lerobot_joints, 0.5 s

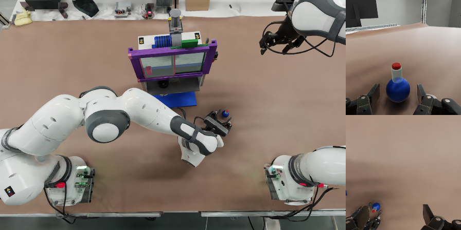R joints 6 -17 9 -129 3 113 15, 444 -388 331, 0 0 -100, 2 -100 0, 84. L joints -55 68 -31 -86 146 113 -138, 287 -257 17, 73 -63 -27, -65 -76 -1, 62. Camera -51 23 935, 35 0 -94, 0 -100 -1
{"right_j1.pos": 6.4, "right_j2.pos": -17.3, "right_j3.pos": 9.3, "right_j4.pos": -129.3, "right_j5.pos": 3.1, "right_j6.pos": 112.8, "right_j7.pos": 14.7, "right_grip.pos": 97, "left_j1.pos": -54.7, "left_j2.pos": 67.5, "left_j3.pos": -30.7, "left_j4.pos": -86.5, "left_j5.pos": 145.8, "left_j6.pos": 112.7, "left_j7.pos": -137.6, "left_grip.pos": 72}

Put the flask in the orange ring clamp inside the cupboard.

{"right_j1.pos": 6.4, "right_j2.pos": -17.3, "right_j3.pos": 9.3, "right_j4.pos": -129.3, "right_j5.pos": 3.1, "right_j6.pos": 112.8, "right_j7.pos": 14.7, "right_grip.pos": 97, "left_j1.pos": -54.4, "left_j2.pos": 66.9, "left_j3.pos": -30.7, "left_j4.pos": -87.2, "left_j5.pos": 145.6, "left_j6.pos": 112.5, "left_j7.pos": -137.7, "left_grip.pos": 25}
